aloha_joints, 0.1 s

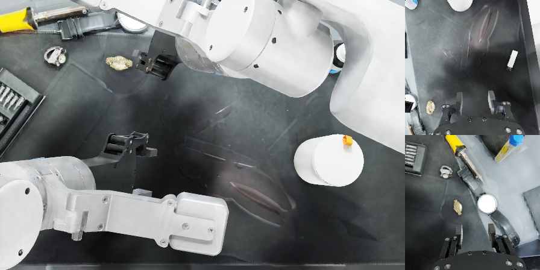R joints 72 29 -81 -97 65 65 4, 451 25 111, 25 37 -89, 92 -38 10, 41. L joints -52 50 63 -129 -7 57 -63, 290 40 134, 8 -43 -90, -98 15 -16, 41. Camera 297 18 726, 6 -8 -100, -3 -100 8
[-0.909, 0.869, 1.093, -2.245, -0.126, 0.989, -1.096, 0.58, 1.260, 0.501, -1.416, -1.685, 1.132, 1.133, 0.077, 0.58]

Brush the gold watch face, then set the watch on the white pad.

[-0.966, 0.801, 1.206, -2.242, -0.074, 0.996, -1.134, 0.57, 1.377, 0.441, -1.565, -1.613, 1.172, 1.072, 0.142, 0.57]
